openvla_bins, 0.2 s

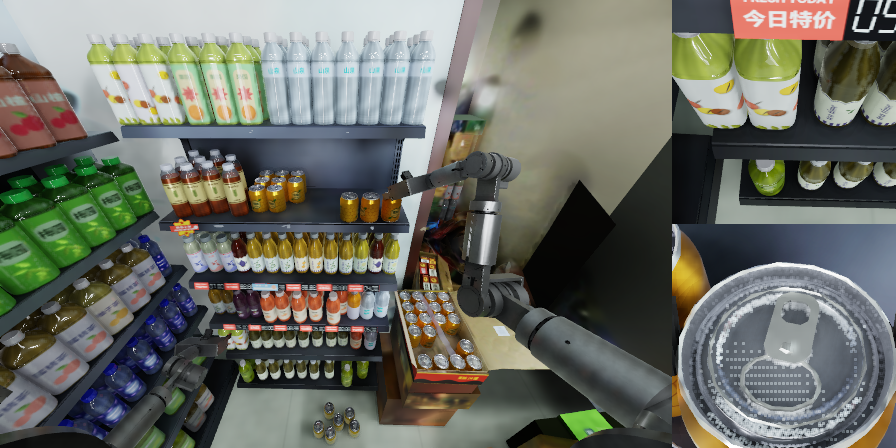R 195 -102 776, -39 9 92, 88 -27 40, 58. L -534 508 1034, 0 16 99, 100 -1 0, 96. Base. Camera 450, -1 -83 -56

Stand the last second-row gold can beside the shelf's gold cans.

128 129 129 128 128 128 44 128 128 128 128 128 128 255 128 128 128
